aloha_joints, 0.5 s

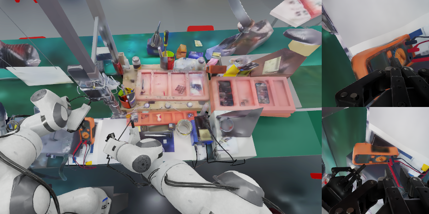R joints -63 -19 121 -137 -33 195 -9, 283 239 215, 40 59 -70, -81 -14 -57, 20. L joints 17 -9 -5 -148 -11 132 -47, 392 411 152, -10 -14 -99, -90 43 3, 0. Camera 75 -38 1141, 40 0 -92, -3 -100 -1
[0.293, -0.163, -0.092, -2.590, -0.186, 2.306, -0.812, 0.00, -1.100, -0.325, 2.115, -2.390, -0.568, 3.411, -0.163, 0.23]

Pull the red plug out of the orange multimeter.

[0.299, -0.158, -0.098, -2.586, -0.190, 2.307, -0.816, 0.00, -1.511, -0.520, 2.507, -2.132, -0.710, 3.512, -0.136, 0.24]
